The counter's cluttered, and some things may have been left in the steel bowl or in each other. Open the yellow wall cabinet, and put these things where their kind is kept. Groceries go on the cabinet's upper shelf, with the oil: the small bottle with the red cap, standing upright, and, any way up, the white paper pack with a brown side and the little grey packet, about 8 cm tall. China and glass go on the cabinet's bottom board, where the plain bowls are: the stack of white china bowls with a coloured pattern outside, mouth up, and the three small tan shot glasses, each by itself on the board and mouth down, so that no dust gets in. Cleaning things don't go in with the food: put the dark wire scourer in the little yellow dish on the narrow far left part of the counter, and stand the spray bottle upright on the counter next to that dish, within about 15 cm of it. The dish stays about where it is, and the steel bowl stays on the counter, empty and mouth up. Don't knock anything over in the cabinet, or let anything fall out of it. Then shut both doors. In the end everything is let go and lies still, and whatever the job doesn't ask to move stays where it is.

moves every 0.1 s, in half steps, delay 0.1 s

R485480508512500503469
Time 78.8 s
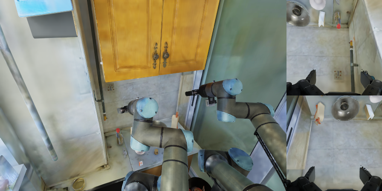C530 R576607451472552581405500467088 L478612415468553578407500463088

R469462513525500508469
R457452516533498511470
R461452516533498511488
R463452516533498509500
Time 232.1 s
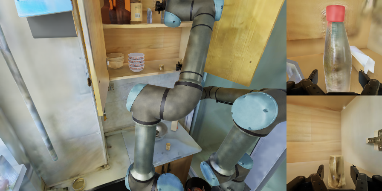C530 R570572500499492600600500501057 L533492493499531595600500501082

R498500478 L499496474501498510500
R499500472 L496504476504498518500
R501500466 L494506477504498524500
R499500474 L492506481502500518500
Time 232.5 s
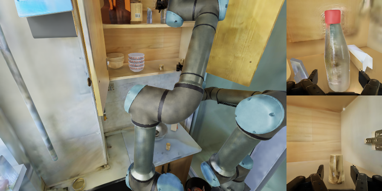C530 R570572496499492600600500501057 L533491488496530595600507502082

R499500474 L490510481502498518500
R500500476500500502500 L486516481502498520500
R499500472 L484518477502498522500
R499502474 L484518479500498522500
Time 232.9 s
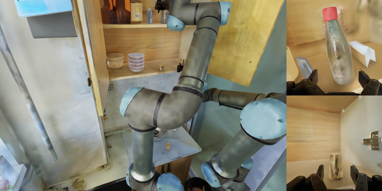C530 R570572491499492600600500501057 L531493484492528596598519503082

R500500480502498502500 L488514485502498516500
R500500482 L489514487501498514500
R498502484 L485518487501498514500
R500504480 L482522484500498518500
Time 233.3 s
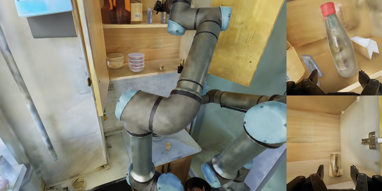C530 R570572488498491600600501502057 L528496481487526596595529504082

R500504480 L482522482500498518500
R500502480 L482520482500498518500
R499502486 L487514487501498512500
R499504488500498502500 L487516489501500512500
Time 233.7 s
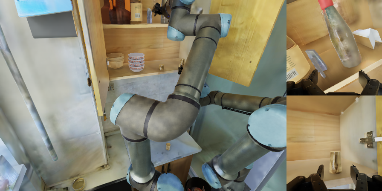C530 R570573484498491600600501502057 L525500478483524596592540506082

R499508490 L485518489501500512500
R499508488 L481524486500498516500
R499508488 L478522484500496516500
R499508488 L482522484500498516500
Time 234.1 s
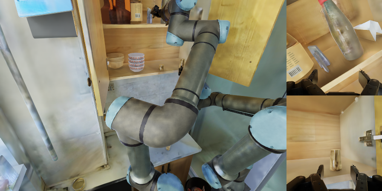C530 R570574482498491600600502503057 L522503476481522596588547507082

R499510490 L483520486501498514500
R499510490 L483520488501498514500
R499512490502498502500 L483522488500498516500
R499512490 L483524486500498516500
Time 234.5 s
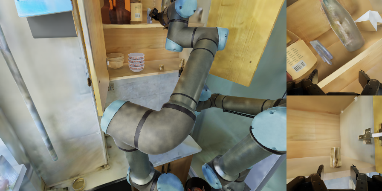C530 R570576480498491600600502503057 L519507473477520595583555508082

R499514490 L483524486500498516500
R497514492 L481522486501498514500
R497514490 L481522488500498516500
R497508494 L487516491499498510500
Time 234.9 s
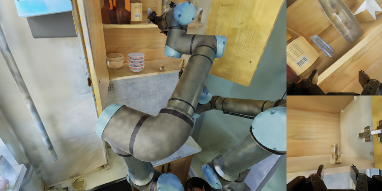C530 R570578479497490599600502503057 L515511471474517595577563509082

R498512496 L487516491499498510460
R498514496 L485518491501498510460
R497522494 L481524488499498514460
R497522494 L479524488500498516460
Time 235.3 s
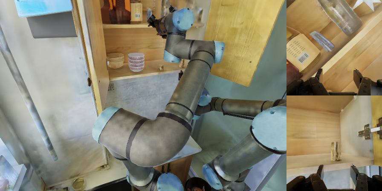C530 R570581478497490599600503503057 L513514469472515595572568510056

R495522494498498500500 L479524488500498516460
R495520494 L479526488500498516460
R496516496 L485518491499498510474
R498514496 L485518491499498510490
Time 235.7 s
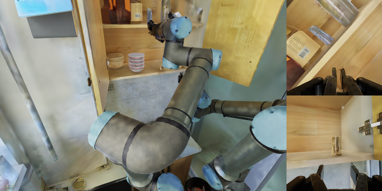C530 R569584477496491599600502504057 L509518466470513594565575511006

R498518496 L483520492501496512500
R498522496 L479526488499496514500
R498522496 L481524488499496514500
R496522496 L481524488499498514500
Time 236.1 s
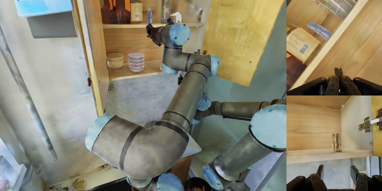C530 R569588476496490599600503504057 L506522465467510594559580512001

R496522496 L481524488499498514500
R496518498 L483520492499498512500
R498516498500498500510 L485520491499498512500
R496518496500498500510 L483522490499496512500
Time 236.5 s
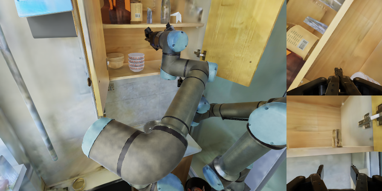C530 R569591475496490599600503504057 L503526463465508593552584513001

R496522498500498500509 L481524488499496514500
R496522498 L481524488499496514500
R498522498 L481526490499498514500
R498522498 L479526488499498514500
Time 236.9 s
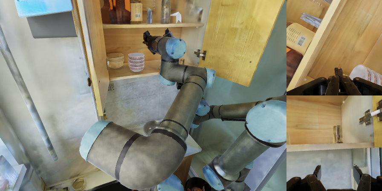C530 R568595475495490599600503505067 L500530461462505593545588514001

R498518498498500500500 L483520492499498512500
R496518498 L485520489499498512500
R496520498 L483522490499496512500
R496522498 L481526488499496514500
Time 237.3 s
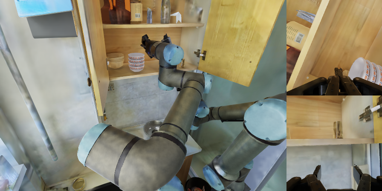C530 R568598475495491599600503505067 L497534459461502592538592514001

R496522498498498498500 L481524488497496514500
R496522498 L481524488497498514500
R496522498 L481524488499496514500
R498516498 L485522491499498512500
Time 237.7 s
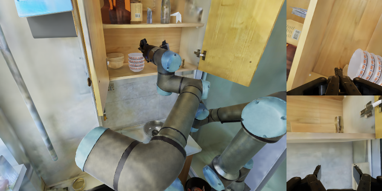C530 R567602474494492600600502506067 L494538456459499591529595514001

R498518498 L485522489499496512500
R498518498 L483522490499498512500
R496522498 L481524488499496514500
R496522498 L481524488497496514500
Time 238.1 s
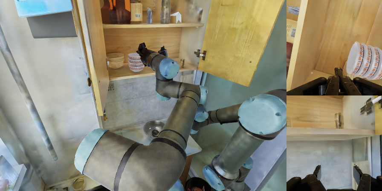C530 R567605474494492600600502506067 L491542454457496590521597514001

R496524498 L483526488497496514500
R498522498498498500500 L481526486499496514500
R496518498 L485520489499498510500
R498516498 L485520489499498510500
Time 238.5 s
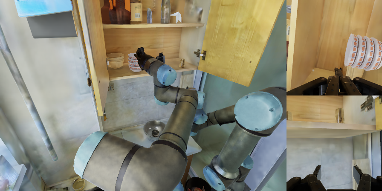C530 R567609473494493600600502506067 L487546452456493589512598514001

R496518498 L485522489499496512500
R496522498 L483526488499496514500
R496524498 L483526488497496514500
R498524498 L481526488497496514500
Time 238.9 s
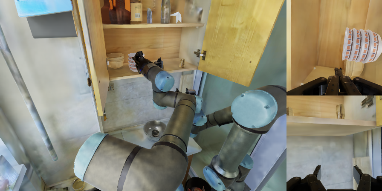C530 R566612473493493600600502507067 L485550450455490589505599514001

R496524498498498500500 L481526486497496514500
R496518500 L485520491499496512500
R496516498 L487520491499498512500
R498518500 L487522489499496512500
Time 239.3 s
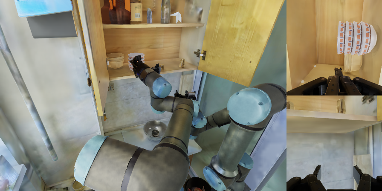C530 R566616473492493600600502508067 L482554448454487588496599513001

R498522498 L483526486497496514500
R498524498498500498500 L483526486497496514500
R498524496 L483526488497496514500
R496522498 L485526487499496514500
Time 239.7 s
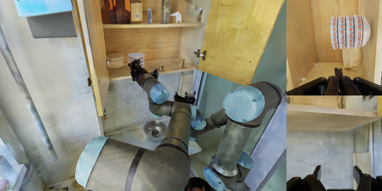C530 R566619473493494600600502508067 L479558445453483587488598512001

R496516498 L487520491499496510500
R496518498 L487520491499496512500
R498520498 L487522489497496512500
R498524498498498500500 L484526485497496514500
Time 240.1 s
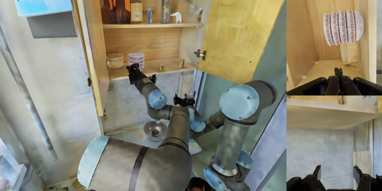C530 R565623472493494600600501508067 L476562443452480585480597512001

R496522498 L484526485497496514500
R496522500 L483526486499496514500
R496524500 L485526487499494514500
R498518500 L489520491499496510500
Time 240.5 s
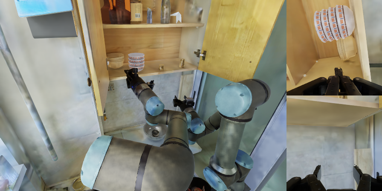C530 R565627472492495600600501508067 L473566440452476584471595510001

R498518498498498500500 L489520491497496510500
R498518498 L487522489497496512500
R498522498 L484526485497494514500
R498524498 L484526485500494516500
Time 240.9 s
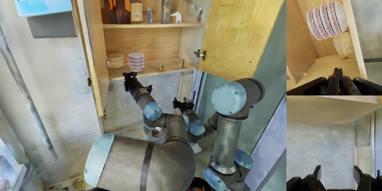C530 R564630472491496599600501509067 L471570438451474583464593509001

R498524496498500498500 L484526483497496514500
R496524496 L484526485497496514500
R496514498 L489516491499496510500
R496516498 L489516491499496510500
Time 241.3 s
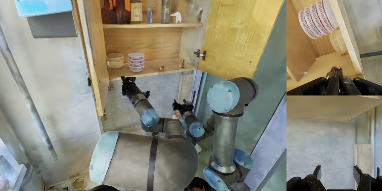C530 R564634471491497600600501509067 L468574435451470582456589507001

R498518498 L487520487497496512500
R496524498498498500500 L484526483497494514500
R498524500 L486524485497494514500
R496522500 L487522487499494512500
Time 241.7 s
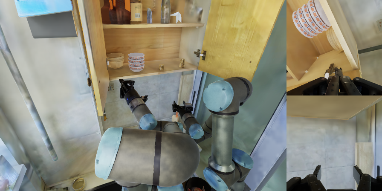C530 R564637471490497599600501510067 L466577433451467581449586505001

R498520500 L487520487497496512500
R498516498 L489518489499496510500
R498514498 L491516489497496508500
R498514498498500500500 L491516491499496508500
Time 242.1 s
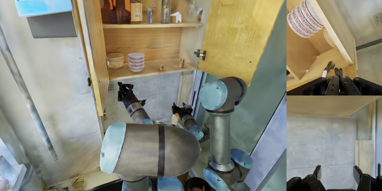C530 R563640471490498599600501510067 L464580430452464580443582503001

R498514498 L491514491499496508500
R498512498 L493512493499496508500
R498512498 L493510493499498506500
R498510498 L493510495499498506500
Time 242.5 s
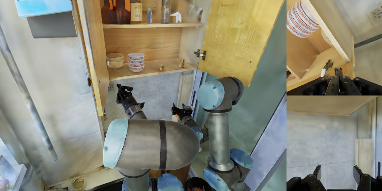C530 R563642471490498600600501510067 L463583429452462579439579501001

R498510500 L493510495
R498508500498498500500 L495510494498498504500
R498508500 L495508494498498504500
R500506498 L496508496499498506500
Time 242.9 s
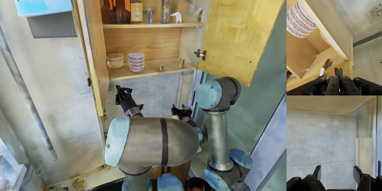C530 R563644471490499599599501510067 L462584428452461578437578500001

R500506498 L496506496
R500506498 L496506496498498504500
R498506500 L498506496
R498504500 L498506496
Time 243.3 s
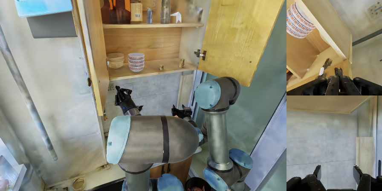C530 R563645470489499599599501511067 L461585427452460578435576499001

R498506500 L496506496498498502500
R498504500 L496506496
R498506500 L496506498
R498504500 L498506498500498504500
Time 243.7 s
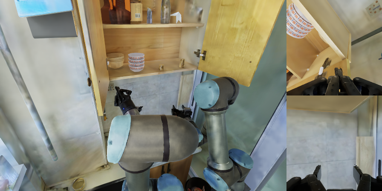C530 R563646470489499599599501511067 L461585426452460578434575498001

R498506498 L498506496
R498504498 L498506496
R498504498 L496506496498500502500
R500504500 L496504498
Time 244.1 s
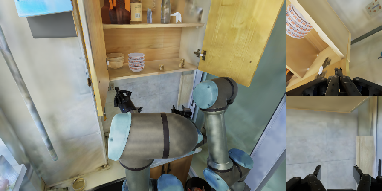C530 R563646470489499599599501511067 L460586426452459577433574498001

L498504498
hold
hold
hold
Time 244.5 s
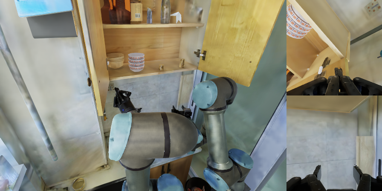C530 R563647470489499599599501511067 L460587426452459578432574498001

hold
R498510500498500498500 L493508493499496506500
R498518500 L486514485497494512500
R496526498 L482520480498492516500
R496526498498498500500 L482520480498492516500
R496526498 L484520481498492516500
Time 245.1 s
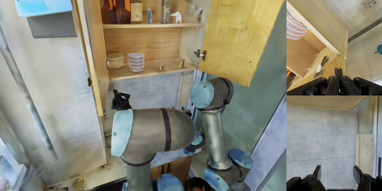C530 R562650470489500599599500511067 L458589423453456576427568494001

R498518498 L486514485497494512500
R498520498 L486510485499494512500
R498522496498498498500 L482510482499492512500
R498528496 L478512478500490516500
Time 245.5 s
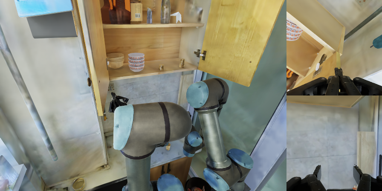C530 R562654470488501599599501512067 L455592420453453575422562491001

R498528496 L478510478498490516500
R498528498 L478510478498490516500
R498526496 L478506478498490516500
R496528496498498500500 L478504478500490516500
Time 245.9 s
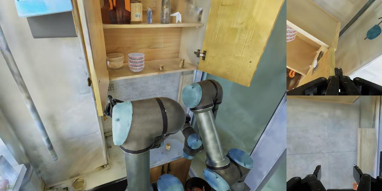C530 R562659469488502599599500512067 L451594416454449572417554485001

R496528496 L476502478500490518500
R496530498 L476504478500492518500
R498524498 L478504482500492516500
R498526498498498498500 L480502482499492514500
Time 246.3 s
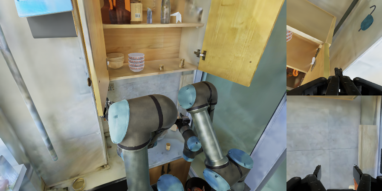C530 R561664469487503599599500513067 L447594412456444570413544480001

R498528496 L478500480500490516500
R498532496 L476498476500490518500
R498532496 L476500478500490518500
R498522496498500500500 L482500484499492514500
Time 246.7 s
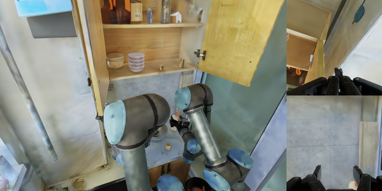C530 R561670468486504599599500514067 L443594408458439567410535474001

R498524496 L482500484499492514500
R496526496498498500500 L482498484502490516500
R496532496 L478498480502488520500
R496532498498498498500 L478498480500490520500
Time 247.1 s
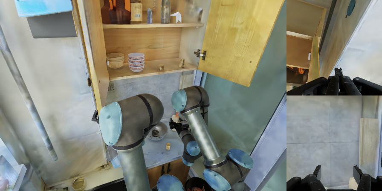C530 R560674468486505599599500514067 L439594405460435565408526469001

R498522498 L484498485499494514500
R498522498 L487498489501494514500
R498526496498498500500 L489498491502492516500
R498534496 L485498487502490520500
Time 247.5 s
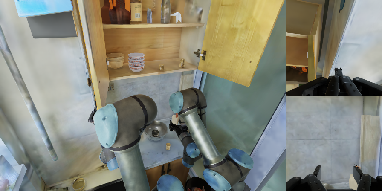C530 R560679467485506599599499515067 L437594402464431562408516465001

R498532496 L487496487502490520500
R498522496 L489498491501492514500
R498522496500498500500 L493494495501494510500
R498526496 L496490498501496510500
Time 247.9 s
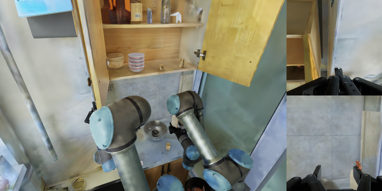C530 R560684467484507599599500516067 L434593400468426560409507460001

R498534496498498498500 L496486496501494514500
R498532496 L496488496501494514500
R498522498 L496492496501496508500
R498516498 L498484500
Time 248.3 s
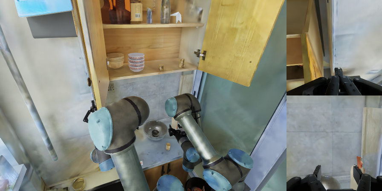C530 R559690466483508598599499517067 L434591400472424558410500457001

R498516498500498500500 L498476500
R500518496 L500466500
R500520498 L500466500
R500518498498498500500 L500464500
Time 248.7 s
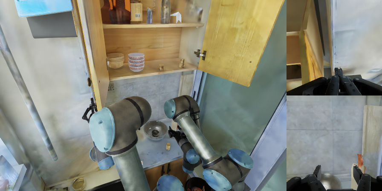C530 R559693465483508598598499518067 L433587400472424558410500457001

R498520498 L500466500
R498518498 L500466500
R500514498 L502476498
R500514498 L514486499
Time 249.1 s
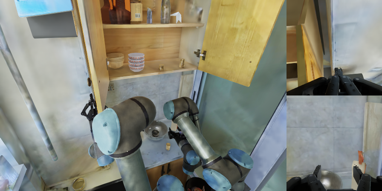C530 R559696465482509598598500518067 L433581400472424558410500457001

R498518496 L524496502
R498522496 L532498503
R498522496498498500500 L532498503
R500522496 L532498501
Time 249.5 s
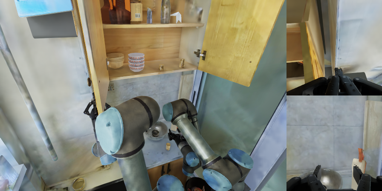C530 R559699465482509598598500519067 L438580400472424558410500457001

R500522498 L532500501
R500516498 L522500500
R498514498 L522498502
R498514498 L526498503
